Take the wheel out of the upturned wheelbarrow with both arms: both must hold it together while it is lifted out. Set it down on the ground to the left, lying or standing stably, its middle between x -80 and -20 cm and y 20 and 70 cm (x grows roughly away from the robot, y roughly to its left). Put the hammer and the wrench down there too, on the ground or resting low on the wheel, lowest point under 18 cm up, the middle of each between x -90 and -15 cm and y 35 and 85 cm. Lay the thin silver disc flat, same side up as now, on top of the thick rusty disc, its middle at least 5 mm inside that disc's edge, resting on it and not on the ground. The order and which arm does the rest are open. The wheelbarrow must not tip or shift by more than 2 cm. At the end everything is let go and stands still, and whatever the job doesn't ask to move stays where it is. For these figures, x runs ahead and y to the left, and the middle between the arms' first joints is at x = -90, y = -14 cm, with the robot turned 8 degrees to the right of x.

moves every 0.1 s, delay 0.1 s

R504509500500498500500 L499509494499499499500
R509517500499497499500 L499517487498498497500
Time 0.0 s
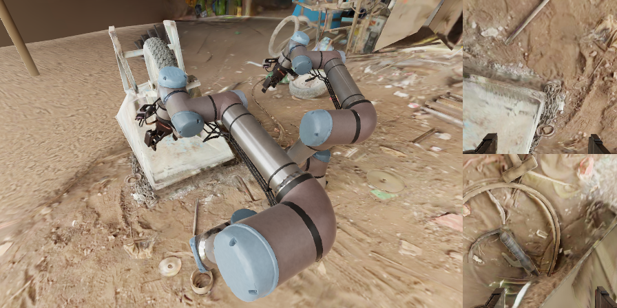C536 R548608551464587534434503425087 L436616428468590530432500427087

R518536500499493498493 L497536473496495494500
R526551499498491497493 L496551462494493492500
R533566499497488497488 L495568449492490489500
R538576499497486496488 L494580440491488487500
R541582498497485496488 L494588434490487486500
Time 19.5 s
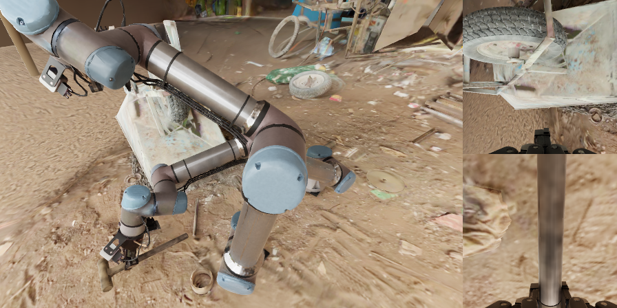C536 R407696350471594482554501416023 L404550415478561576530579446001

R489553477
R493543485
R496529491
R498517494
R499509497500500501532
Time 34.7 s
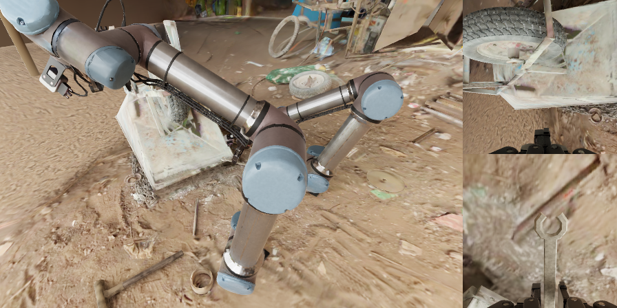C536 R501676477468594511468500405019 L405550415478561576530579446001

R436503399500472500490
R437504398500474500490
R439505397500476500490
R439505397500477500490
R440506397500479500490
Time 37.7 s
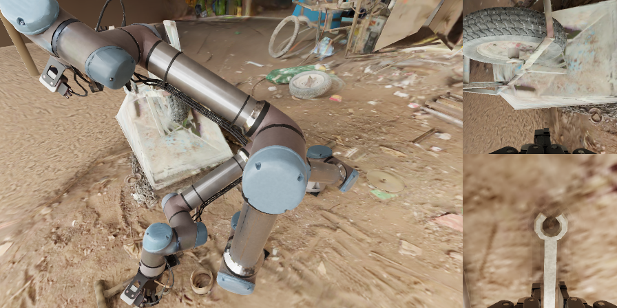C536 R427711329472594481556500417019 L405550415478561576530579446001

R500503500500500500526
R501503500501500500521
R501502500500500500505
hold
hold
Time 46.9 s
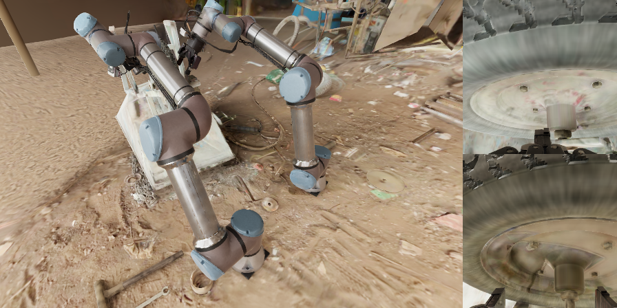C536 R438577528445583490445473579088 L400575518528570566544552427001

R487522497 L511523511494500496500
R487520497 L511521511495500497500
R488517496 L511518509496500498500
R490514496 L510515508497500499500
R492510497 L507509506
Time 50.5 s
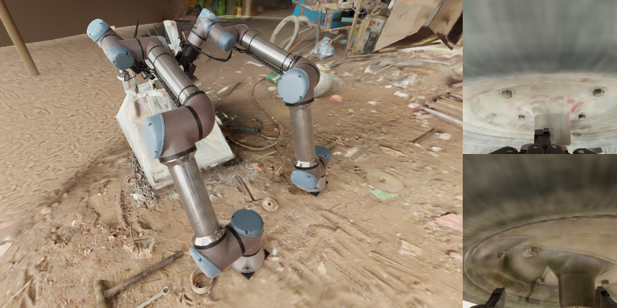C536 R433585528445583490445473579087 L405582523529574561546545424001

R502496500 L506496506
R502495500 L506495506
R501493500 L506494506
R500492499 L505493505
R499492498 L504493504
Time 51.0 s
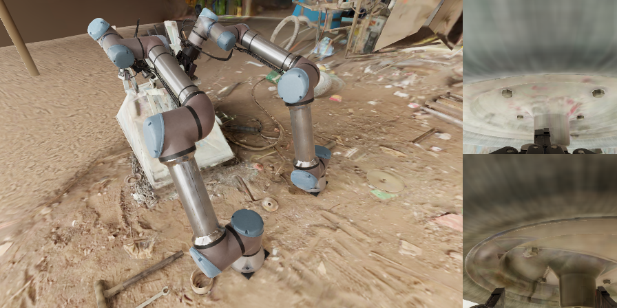C536 R433585528446583490445474579088 L406582524529574561546545424001

R498493498 L504494503
R498494498 L504495503
R499495498 L504496503
R499495498 L504497503
R499496497 L504497503
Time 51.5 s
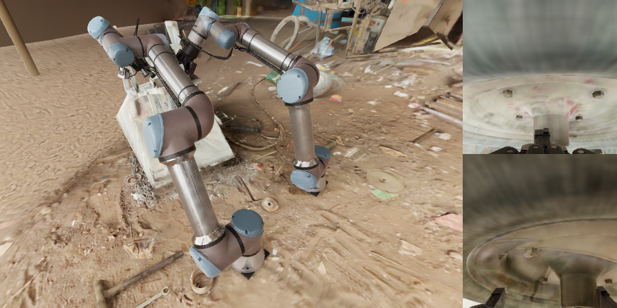C536 R433584529446583490445474579088 L406581524529574561546545424001

R499496497 L504498503
R499496497 L504498503
R498496497 L504498503
R498496497 L504498503
R498496497 L504498503
R499496497 L504498503
R499496497 L505498503
R499496497 L505498503
R499496497 L504498503
R499496497 L505498503
R498495497 L505497503
R498494497 L505496503
R498493497 L505495503
R498491497 L505493503
R498490497 L505491503
R498490497 L505490503
R498489497501499502500 L505489503502501499500
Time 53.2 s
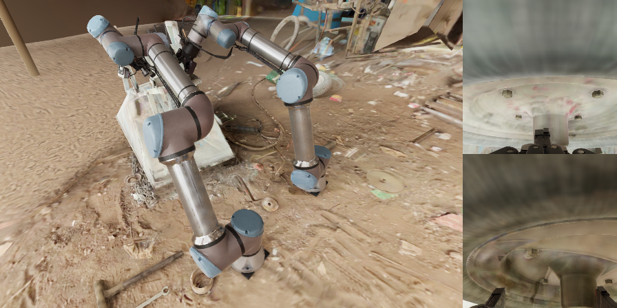C536 R433583529446583490445474579088 L406580524529574561547545424001

R498488497 L505488503
R497488497502499502500 L504487503503501500500
R497487497503498503500 L504487503504501500500
R497487497504498503500 L504486503504501501500
R497486496506497504500 L503485503505501501500
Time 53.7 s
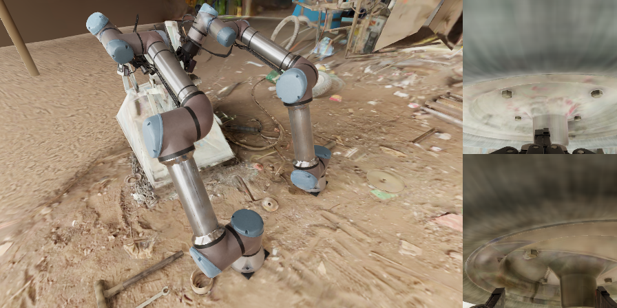C536 R433580529445583491445472579088 L406577524529573562546546424001

R497485497507497504500 L504484502505501501500
R497484497507497505500 L505482502505501501500
R498485497508497505500 L505482501505501501500
R498486497508496505500 L505482502505501501500
R498486497509496505500 L506482501505500501500
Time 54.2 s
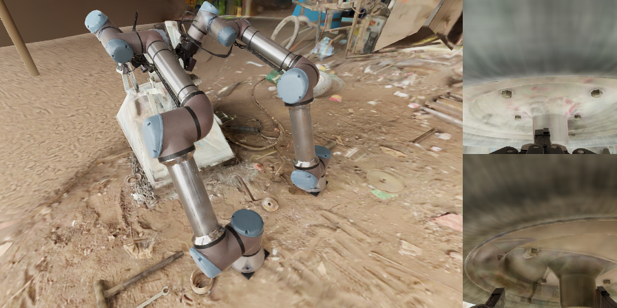C536 R432578530443582496445465576088 L406574524528571564546549426001

R498487497509496505500 L506482501505500501500
R498487496510496506500 L506482500504500501500
R498488496510496506500 L507483500504500501500
R498488496510495506500 L507484500504500501500
R498488496511495506500 L507484500504500501500
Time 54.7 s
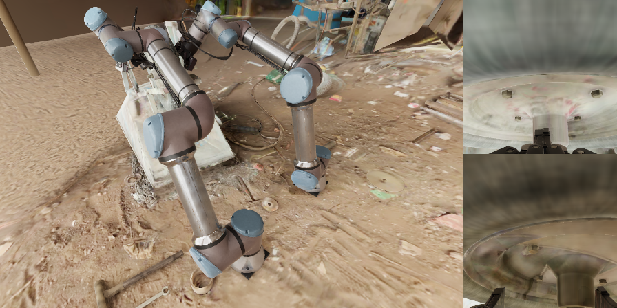C536 R432575531439579502444456571088 L406570524526570567546552428001

R498488496511495506500 L507484499504500501500
R498488496511495507500 L506484499504500501500
R498488496511496507500 L506484499504501502500
R498489496512496508500 L506484500504501502500
R498489496512496508500 L506484500504501502500
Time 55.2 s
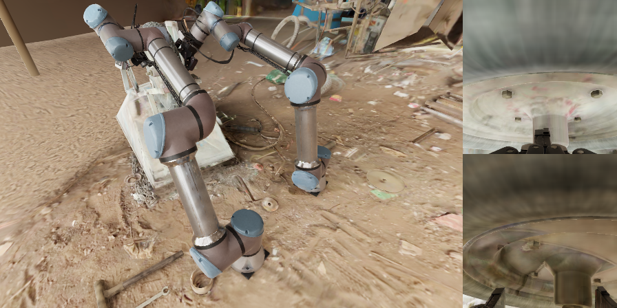C536 R432573531435576507445447564088 L406567523524568569546555430001

R498489496512496508500 L506485500504500502500
R498488496512497508500 L506485499504500501500
R498488496513497508500 L506485499504500501500
R498488497513497508500 L506485499504500501500
R497485497515497510500 L506484499504500501500
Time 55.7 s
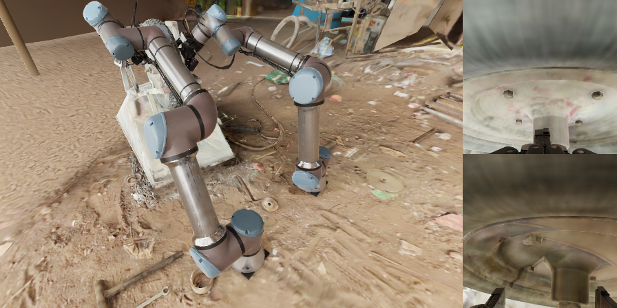C536 R432572532431571514447437557088 L406564523522567571545558432001

R497484496515496510500 L506485499504500502500
R497485496514496510500 L506485499504500502500
R497487497513496509500 L506485499504500502500
R497487497513497509500 L507485500504500502500
R497487497513497509500 L507485500504500501500
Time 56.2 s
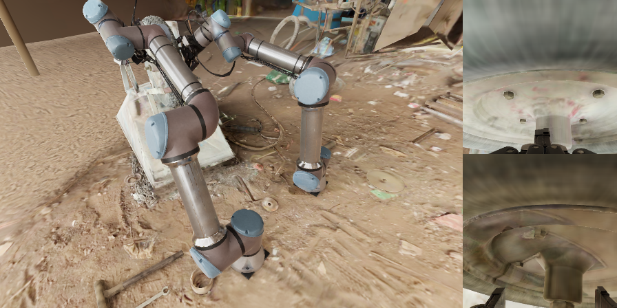C536 R431569533424561523452424544087 L406560522520565573544561434000

R497487497513497509500 L507485500504500501500
R497485497515497510500 L507485500503500501500
R497483496515497510500 L506486500503500501500
R497484496514497509500 L506486500503501502500
R497485497513497509500 L506485498504501502500
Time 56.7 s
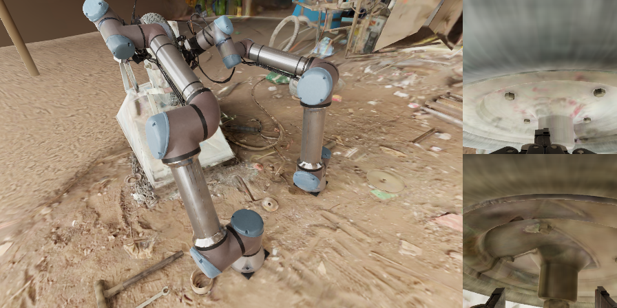C536 R430566534419551529458415533087 L407558521518564575544563436000

R497486498513497508500 L506482498504501502500
R497486498513497508500 L507481497504500502500
R497487498513497508500 L506483498504500502500
R497486498513497508500 L506484499504500501500
R497486498513497508500 L506485499503500501500
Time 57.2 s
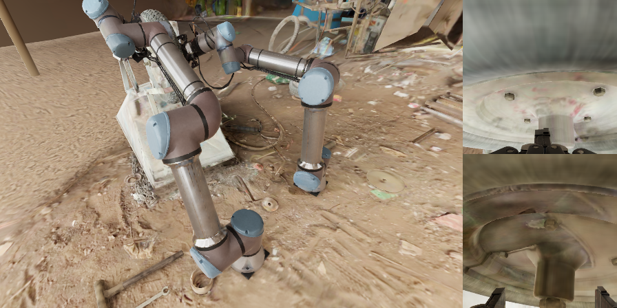C536 R429563536415540533465409521087 L407555521516562577543565438000

R497486498513497508500 L506485499503500501500
R497486498513497508500 L506485499503500501500
R496487498512497508500 L506485499503500502500
R496488499512497508500 L507484499504500502500
R496487499512497508500 L507484499504501502500
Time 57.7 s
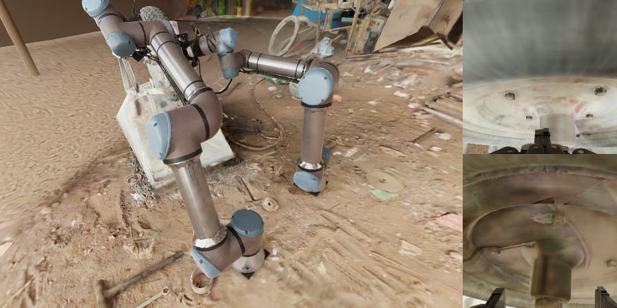C536 R429559536411529536472404508087 L407552520515561578543567440000

R496487499511497509500 L507485500503501502500
R496488499510497509500 L507486500503501502500
R496488498509497509500 L508486500503501501500
R496489498509498509500 L508485500503500502500
R496489498508498509500 L508485500503500501500
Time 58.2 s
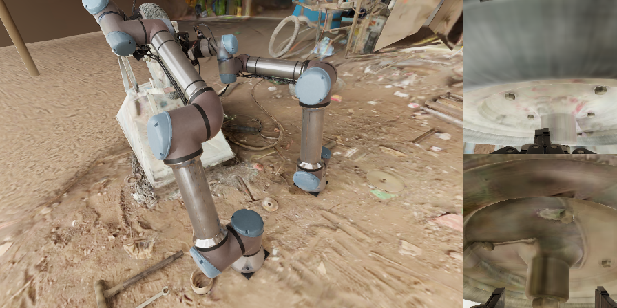C536 R428556537409517537481402497087 L407549519513559580542569442000

R496490498508498509500 L508485500503500501500
R496490497507498508500 L507487501503501501500
R496491497507497507500 L507488501503501501500
R496491497506497507500 L507488501503501501500
R496492497506497506500 L507488501503501501500
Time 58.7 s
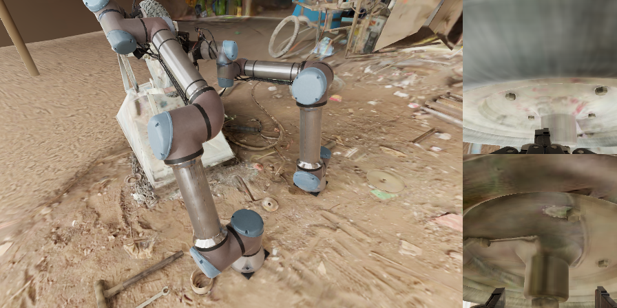C536 R427553537407506537490401490087 L408546519511558581542571443000

R496493497506498506500 L508488501503501501500
R496493497505498505500 L508489501
R497494496505498505500 L508490501
R497494496504498505500 L508490501
R497495496504498504500 L508491501502501501500
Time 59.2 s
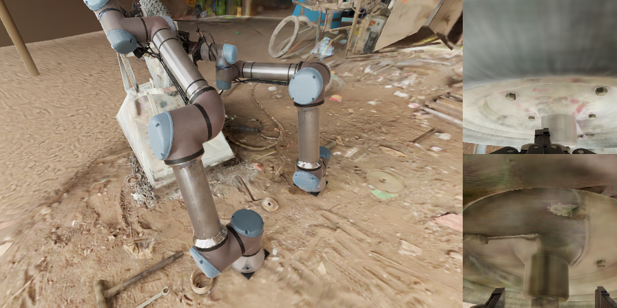C536 R426551538407498537496401484087 L408544519510557582542572445000

R497495496504498504500 L508490501
R497496497503498503500 L508491502
R498496496503498503500 L508491502
R498496496503498502500 L508492502
R498496496502498502500 L508492502
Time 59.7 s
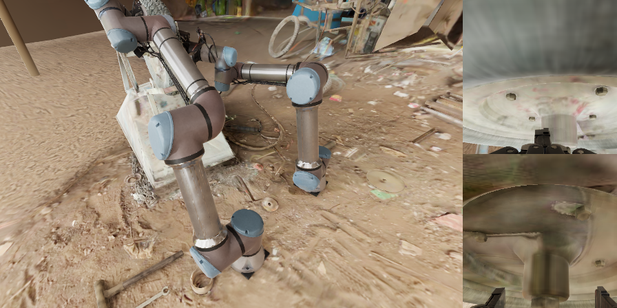C536 R426550538407493536500402481087 L408543518509556582542573445000

R498497496502498501500 L507493502
R498498496 L507494502
R498498496 L507494502
R498498495 L507495503
R498498496 L507495503
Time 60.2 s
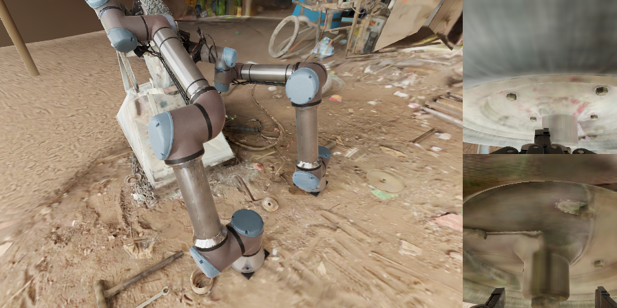C536 R426549538407491536501402480088 L408543518509556582541573445001

R498499495 L507496503
R498499495 L507496503
R498499495 L507496503
R498499495 L507496503
R498499495 L507496503
R498499495 L507496503
R498499495 L507496503
R498499495 L507496503
R498499495 L507496503
R500499495501498500483 L507496503
R502500494501498500483 L507496503
R503501494501498500466 L507496503
R504502494501498500466 L507496502
R507503495500498500460 L507496502
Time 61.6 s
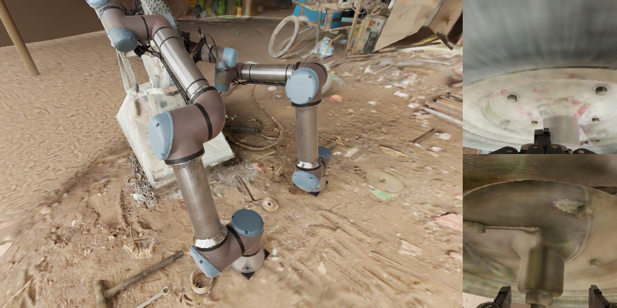C536 R427549539407491536502402479074 L408542518509556582541573445001

R507501492501498500460 L506496502
R508500495501498500460 L506496502
R508498494501498501460 L506496502
R511492492500498501460 L509491499503501502500
R516487490500497502463 L511487496503500503500
